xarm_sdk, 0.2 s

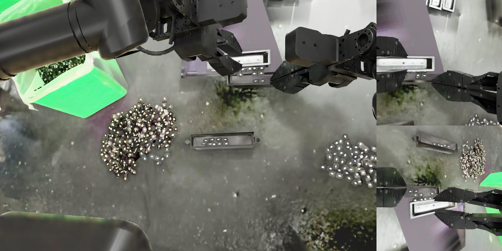R 395 -139 35, 0 65 -76, 100 0 0, 2. L 436 -52 58, 1 -29 -96, -100 -4 0, 22. Camera 146 -205 884, 18 28 -94, 5 -96 -27
right.set_servo_cartesian([395.2, -138.9, 35.3, -179.8, -40.4, 89.9])
right.set_gripper_position(15)
left.set_servo_cartesian([435.9, -52.2, 58.2, 180.0, -17.2, -87.7])
left.set_gripper_position(173)

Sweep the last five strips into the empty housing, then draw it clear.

right.set_servo_cartesian([395.2, -138.9, 35.3, -179.8, -40.5, 89.9])
right.set_gripper_position(0)
left.set_servo_cartesian([430.3, -52.4, 59.2, 180.1, -17.2, -87.7])
left.set_gripper_position(0)
